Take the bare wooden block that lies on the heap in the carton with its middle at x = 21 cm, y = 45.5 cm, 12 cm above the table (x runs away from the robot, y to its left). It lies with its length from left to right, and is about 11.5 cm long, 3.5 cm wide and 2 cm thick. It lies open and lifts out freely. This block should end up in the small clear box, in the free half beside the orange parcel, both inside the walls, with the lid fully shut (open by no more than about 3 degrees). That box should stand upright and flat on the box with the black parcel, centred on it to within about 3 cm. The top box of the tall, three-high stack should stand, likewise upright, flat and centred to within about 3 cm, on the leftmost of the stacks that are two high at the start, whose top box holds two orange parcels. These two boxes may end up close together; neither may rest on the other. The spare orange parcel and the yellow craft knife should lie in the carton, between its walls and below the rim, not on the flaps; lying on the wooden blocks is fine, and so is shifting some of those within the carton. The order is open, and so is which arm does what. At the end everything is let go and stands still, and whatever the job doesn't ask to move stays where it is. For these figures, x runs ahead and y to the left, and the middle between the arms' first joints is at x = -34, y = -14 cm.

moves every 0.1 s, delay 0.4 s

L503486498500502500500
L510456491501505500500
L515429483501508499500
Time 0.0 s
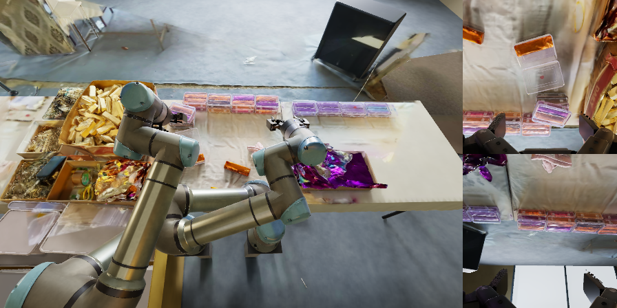C559 R552657388497553584400500497087 L440663385500588547400500499087

L513435481501507499500
L506465488500504499500
L502492496
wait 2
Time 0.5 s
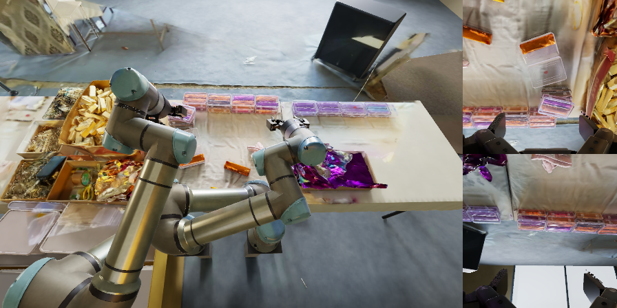C559 R552657388497553584400500497087 L444643380504588548400501506087

hold
R507499500500501501500
R528497499499505502500
R559494496499510504500
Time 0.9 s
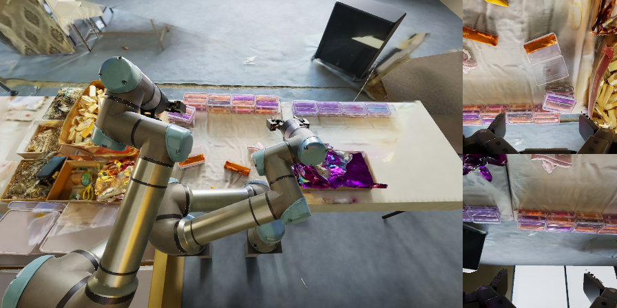C559 R553657388498554584400499498087 L444641379504588547400501507087

R592493488498516506500
R618495476498520508500
R638499458498523510500
R651506437499526511500
R600506452500517508500
R599512437501518508500
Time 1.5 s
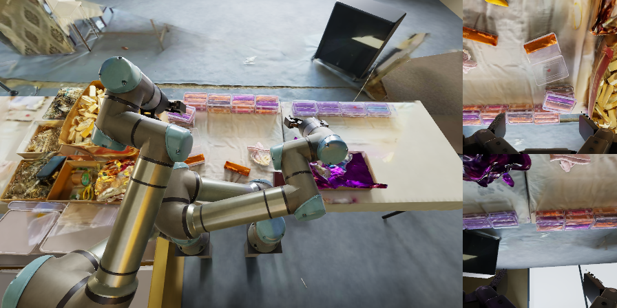C559 R580655386508556583401493514087 L444641379505588547400501507087

R608518414501520509500
R595517422501518508500
R583523413501518508500
R580530395502519508500
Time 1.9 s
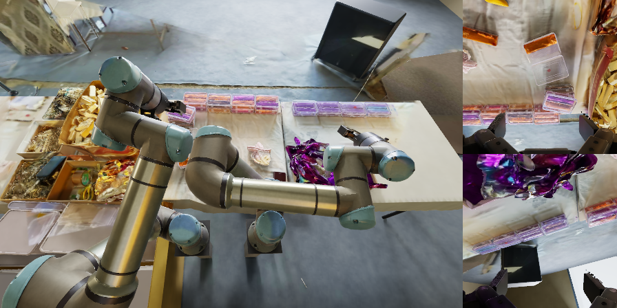C559 R622657370521558579409482537087 L444641379505588547400501507087

R572527405502517507500
R555529407503515506500
R546533403503516506500
R552544376504519507500
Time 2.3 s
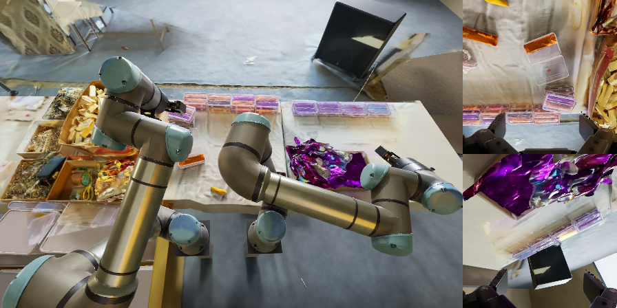C559 R661666336534560572425472560087 L444641379504588547400501507087

R532536405503514505500
R517523440502508503500
R506510473500504502500
R501502493
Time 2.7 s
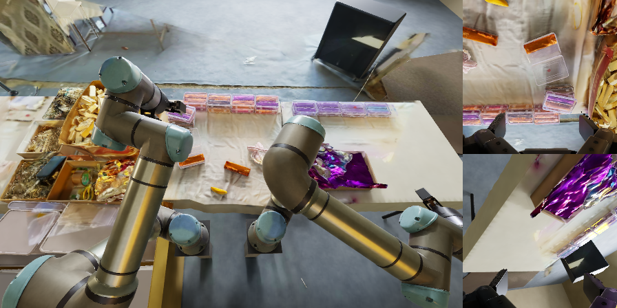C559 R681679299544561566441464572087 L444641379504588547400501507087

hold
hold
hold
L500500503
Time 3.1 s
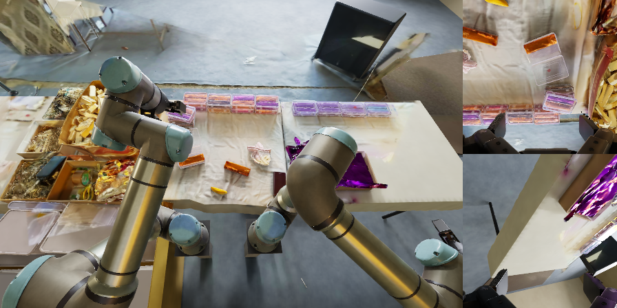C559 R686685285547562563448461576087 L444641379504588547400501507087

L501500511499497499500
L502501523497492498500
L502503536495487497500
L501507547493484496500
L499512558492481495500
L496519568491478494500
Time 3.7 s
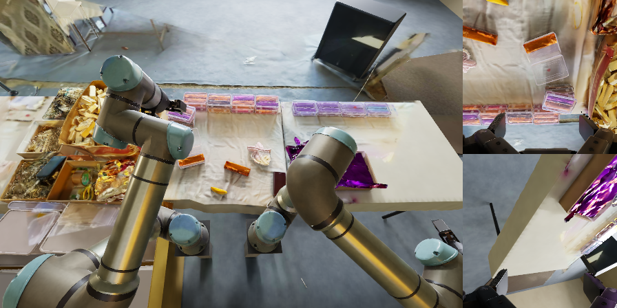C559 R686684285547562563448461576087 L444641383504589546400502504087

L492528576491476494500
L486538582490474494500
L480548585490472494500
L473558586489471494500
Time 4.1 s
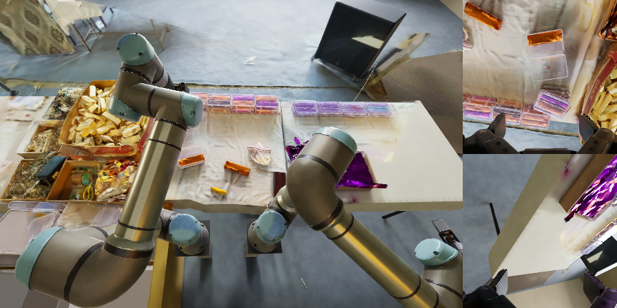C559 R686684285547562563448461576087 L443646403500593538402508481087

L467569583490471494500
L462577579490471494500
L458584570490471495500
L456587562490472496500
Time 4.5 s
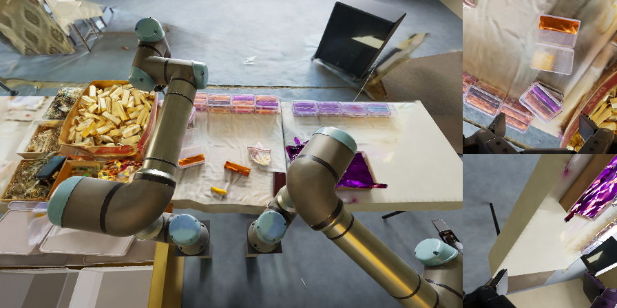C559 R686684285547562563448461576087 L434665436496597523418510444087

L455587552491474496500
L457582542493477497500
L461575532494480497500
L467564523495484498500
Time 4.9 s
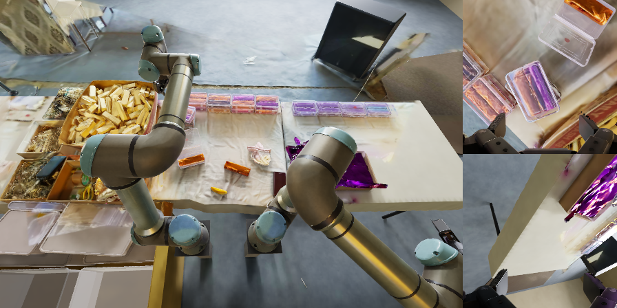C559 R686684285547562563448461576087 L420692459497599511440507420087

L475549516496488498500
L484530509497492499500
L493512504499496500500
L498502501
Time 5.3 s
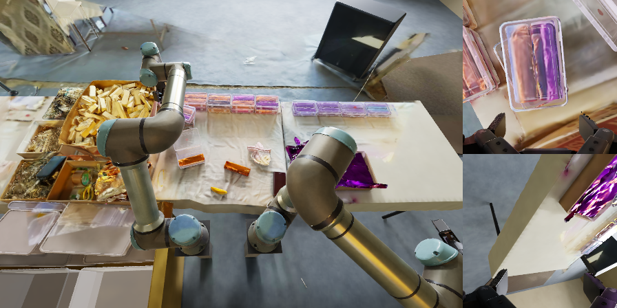C559 R686684285547562563448461576087 L405720471499600502464502407087

hold
L501498501
L501498501
L501498501
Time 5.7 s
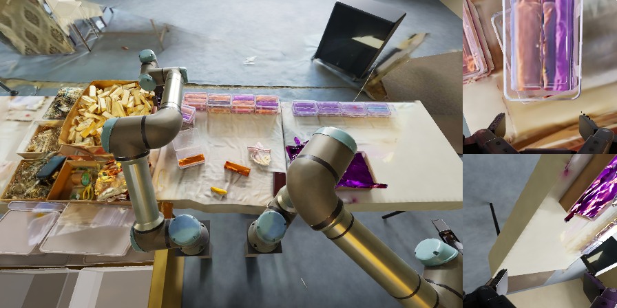C559 R686684285547562563448461576087 L401728473500600500470500405087

hold
hold
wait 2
L501505500500500500487
L502511499500500500487
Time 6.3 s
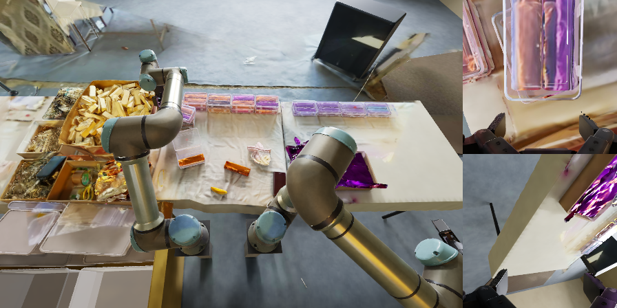C559 R686684285547562563448461576087 L401728473500600500470500405087

L502516499500500500480
L502517499499500500492
L501517500499500500492
L501518500
L501518499
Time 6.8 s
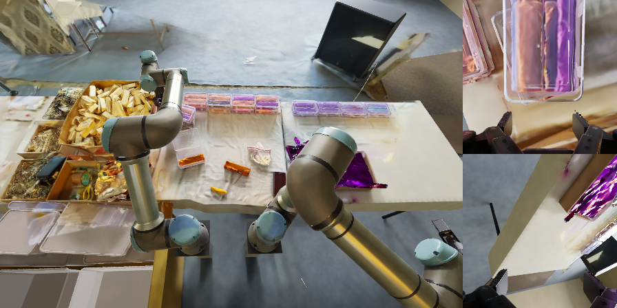C559 R686684285547562563448461576087 L402730473500600500470500405073

L503517498
L507512497
L509507496
L511503496
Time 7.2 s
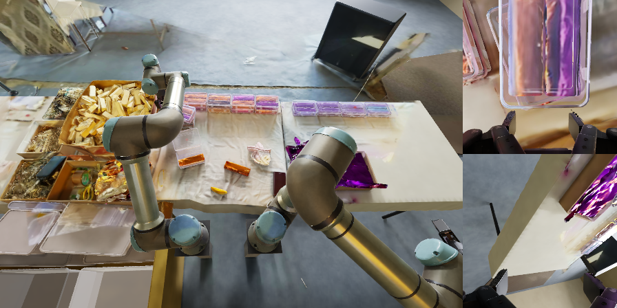C559 R686684285547562563448461576087 L402735473500600500470500405066

L510500496
L511501496
L510501495
L511501496
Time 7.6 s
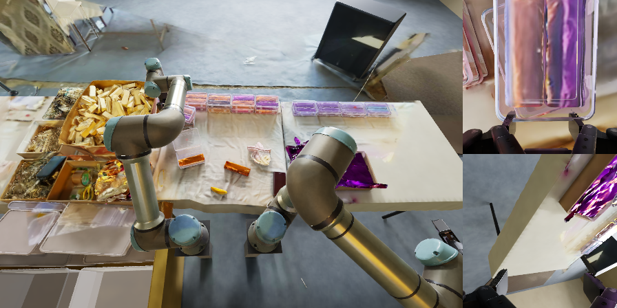C559 R686684285547562563448461576087 L405738472500600499470499405066

L511501496
L506496498
L499490500
L497485501
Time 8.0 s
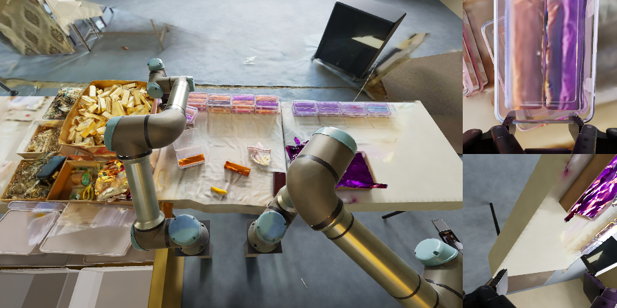C559 R686684285547562563448461576087 L409738471500600499470499405066

L497485500
L499485499
L499485500
L499484500
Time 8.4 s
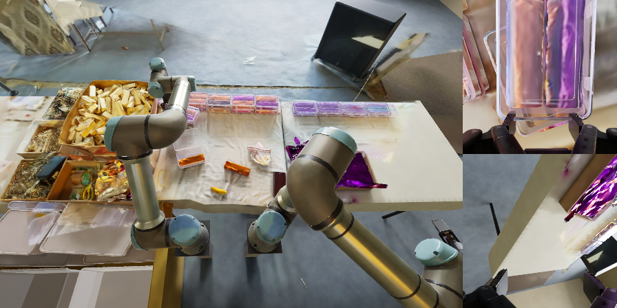C559 R686684285547562563448461576087 L410735471500600499470499405066

L499485500
L499490500
L499496500
hold
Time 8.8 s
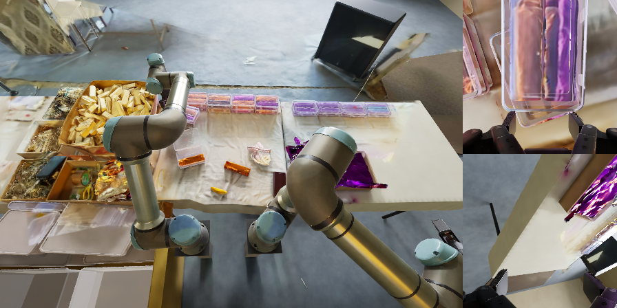C559 R686684285547562563448461576087 L410729470500600499470499405066

hold
hold
L509501496499506503500
L534501488494521511500
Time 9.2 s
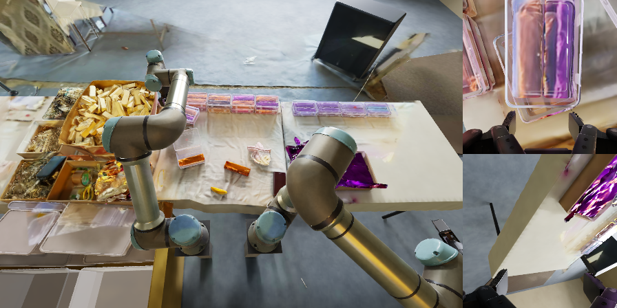C559 R686684285547562563448461576087 L410727471500600499470499405066

L564499477488540521500
L583492470483554529500
L583484468482559531500
L572479473484553529500
L548483482489537520500
L523491492495517510500
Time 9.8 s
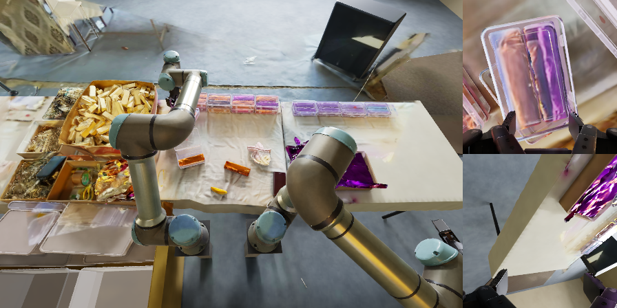C559 R686684285547562563448461576087 L428726464476597491437478425066

L505498498499505502500
hold
hold
hold
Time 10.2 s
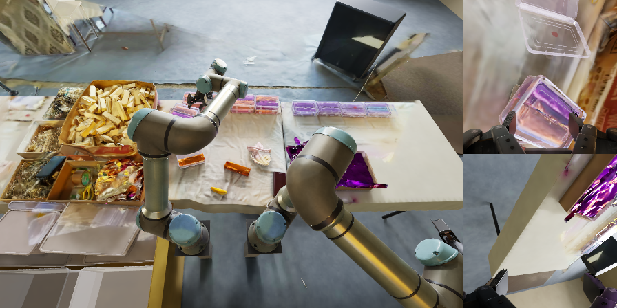C559 R686684285547562563448461576087 L448720458448585496420449470066

L500502499499502502500
L499507499498508508500
L499511499497516516500
L500514500496523523500
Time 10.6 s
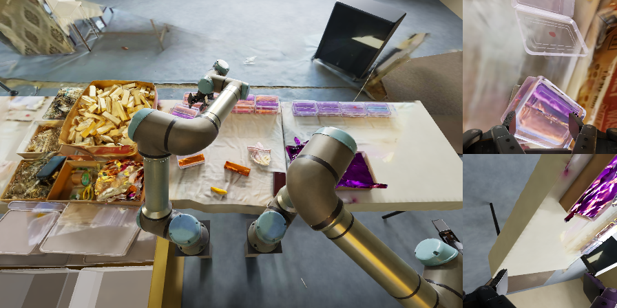C559 R686684285547562563448461576087 L448720458448585497419449470066

L503511501495527527500
L506507502495528528500
L510503502496526526500
L511500502497521522500
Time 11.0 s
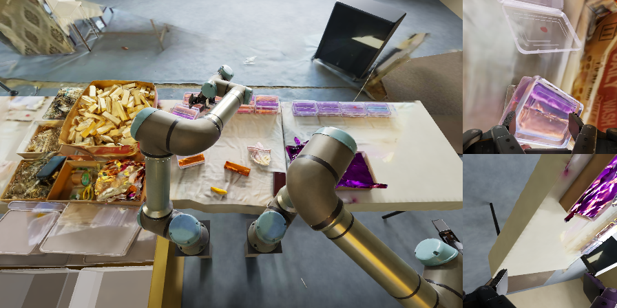C559 R686684285547562563448461576087 L447723458434575503425435485066

L509498501498514515500
L504499500499507507500
hold
hold
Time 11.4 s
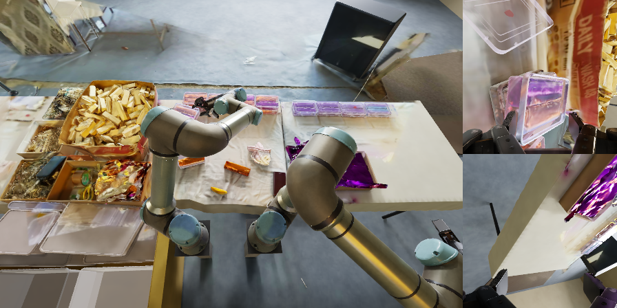C559 R686684285547562563448461576087 L450724458418551524450414511066

hold
hold
L499506501
L497512502
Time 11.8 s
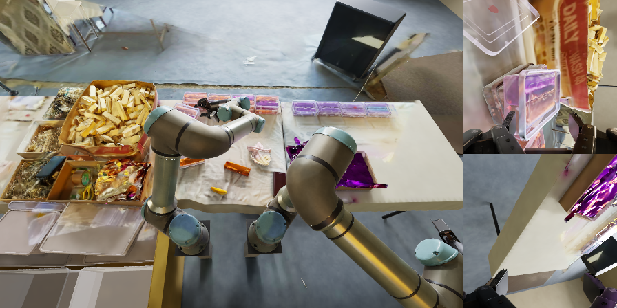C559 R686684285547562563448461576087 L451724459416547528456412515066

L496517502
L495517502
L495517502
L494517502
L493517502
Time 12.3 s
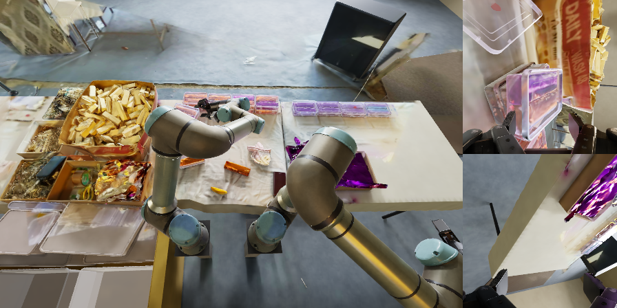C559 R686684285547562563448461576087 L451727459416547528456412514066

L492516503
L490513504
L488511504
L491507503
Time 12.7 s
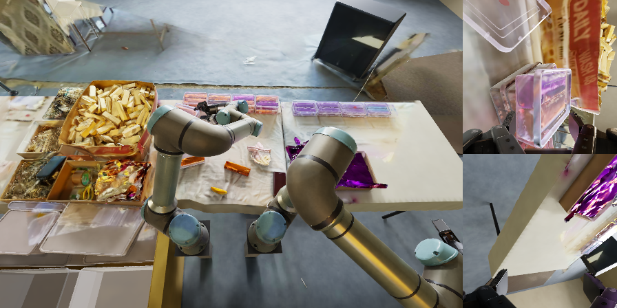C559 R686684285547562563448461576087 L449732460416547528456412514066

L491506502
L492506502
L492505502499499500460
L496504501499499500460
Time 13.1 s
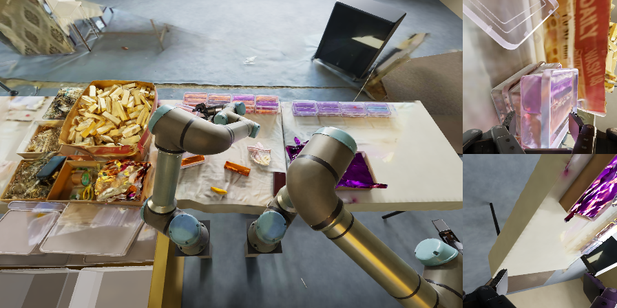C559 R686684285547562563448461576087 L445736461416547528456412514066

L498502501500499500460
L499502500500500500460
L499502500500500500460
L499502500500500500460
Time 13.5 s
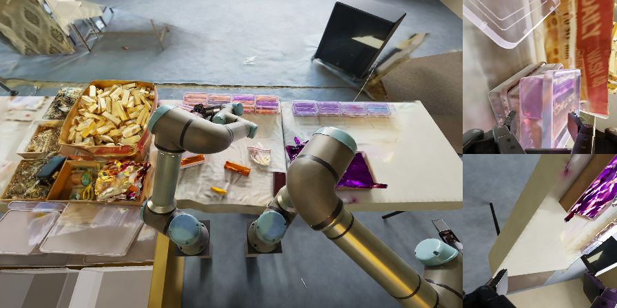C559 R686684285547562563448461576087 L443737461416547527455412515048

L499497500
L499492500
L500488499
L500486500
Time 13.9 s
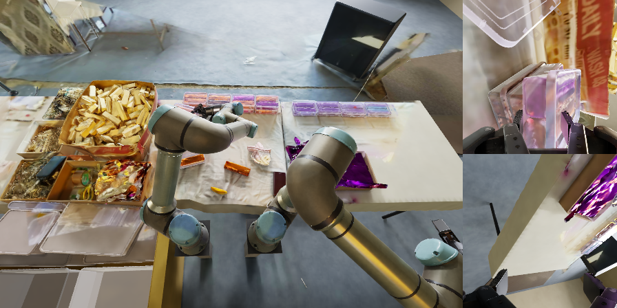C559 R686684285547562563448461576087 L443737462416547528455412515047

L500486501
L501486501
L501485501
L500485500
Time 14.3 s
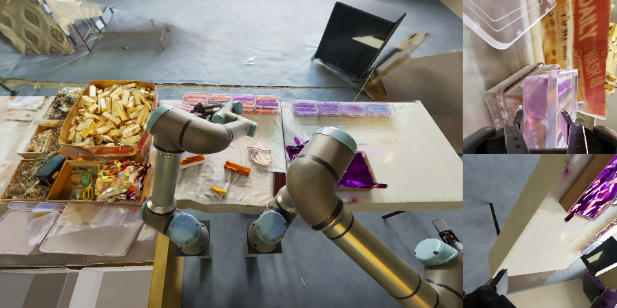C559 R686684285547562563448461576087 L443735461416547527455412514046

L501490501
L501495501
L501498501
hold
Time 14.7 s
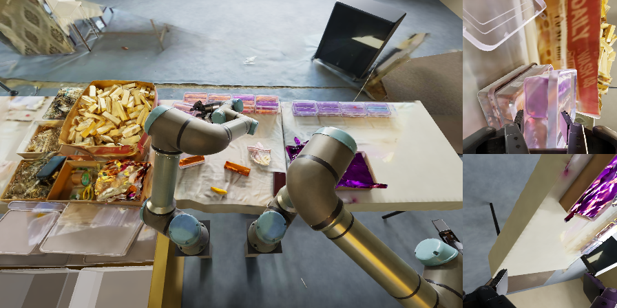C559 R686684285547562563448461576087 L443730461416547527455412514045

hold
L500499501
L501499503499502499490
L501499505498504498490
L501499507498506497490
L501498509498508497490
L501496511498510496490
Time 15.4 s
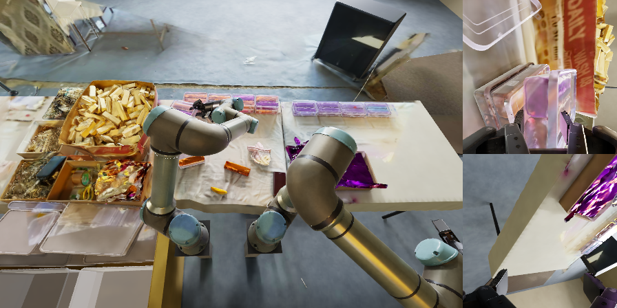C559 R686684285547562563448461576087 L443729462416547528455412515045

L501493512498512496490
L500490512499513497490
L501487512500514498490
L500485512500514499490
